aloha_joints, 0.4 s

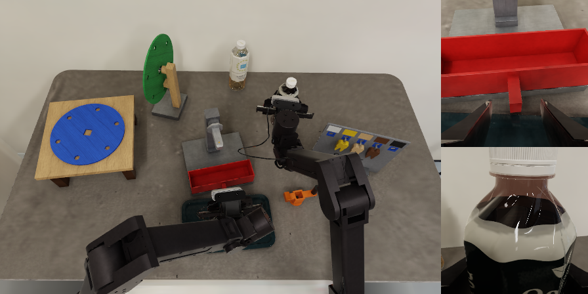R joints 15 131 78 51 26 0, 615 -217 141, 98 -19 -7, -19 -98 2, 56. L joints -65 117 71 -20 -53 -61, 302 -25 63, 81 12 -58, 14 -99 -1, 44. Camera 1 3 873, 50 -1 -87, 0 -100 1
[-1.135, 2.036, 1.246, -0.352, -0.925, -1.063, 0.48, 0.271, 2.283, 1.367, 0.889, 0.457, -0.002, 0.61]

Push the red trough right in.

[-1.141, 2.118, 1.285, -0.374, -1.001, -1.156, 0.48, 0.268, 2.286, 1.374, 0.878, 0.458, 0.003, 0.50]
